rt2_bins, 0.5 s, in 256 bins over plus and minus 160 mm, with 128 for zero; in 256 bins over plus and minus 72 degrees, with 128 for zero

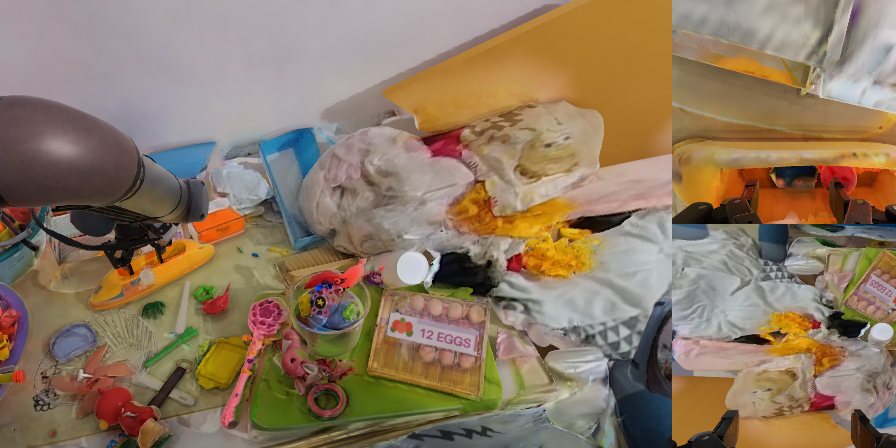R 374 -477 636, 49 -1 -87, -2 100 -2, 88. L 728 401 60, 0 1 -100, 38 -92 -1, 60. Camera -198 194 964, 72 -16 -67, -22 -97 0

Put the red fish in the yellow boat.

0 128 128 128 128 128 128 0 98 85 145 128 118 166 79
